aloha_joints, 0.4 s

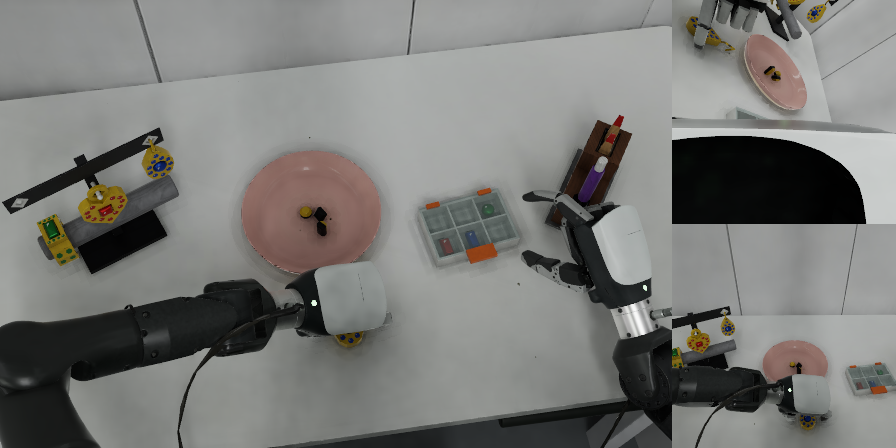R joints -2 -51 30 -8 -15 -3 -34, 438 -253 138, 40 86 -31, 68 -5 74, 69, tips -63 108 176, -56 199 166, -41 122 106, -58 127 97, -85 124 93. L joints -62 32 -93 0 43 -5 0, 387 -10 13, 20 0 -98, 2 -100 1, 67, tips -4 108 189, -5 196 181, 5 124 115, 23 129 113, 45 130 116. Camera -3 63 1093, 45 -7 -89, -14 -99 0
[-1.084, 0.559, -1.630, -0.003, 0.753, -0.095, -0.008, 0.70, -0.004, 0.108, 0.189, -0.005, 0.196, 0.181, 0.005, 0.124, 0.115, 0.023, 0.129, 0.113, 0.045, 0.130, 0.116, -0.040, -0.881, 0.529, -0.144, -0.265, -0.044, -0.589, 0.72, -0.063, 0.108, 0.176, -0.056, 0.199, 0.166, -0.041, 0.122, 0.106, -0.058, 0.127, 0.097, -0.085, 0.124, 0.093]

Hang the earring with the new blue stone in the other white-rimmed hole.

[-1.094, 0.555, -1.642, -0.002, 0.752, -0.087, -0.011, 0.52, -0.005, 0.115, 0.188, -0.005, 0.188, 0.182, 0.005, 0.124, 0.115, 0.023, 0.129, 0.113, 0.045, 0.130, 0.116, -0.040, -0.881, 0.529, -0.144, -0.265, -0.044, -0.589, 0.75, -0.063, 0.108, 0.176, -0.056, 0.198, 0.166, -0.041, 0.122, 0.106, -0.058, 0.127, 0.097, -0.085, 0.124, 0.093]
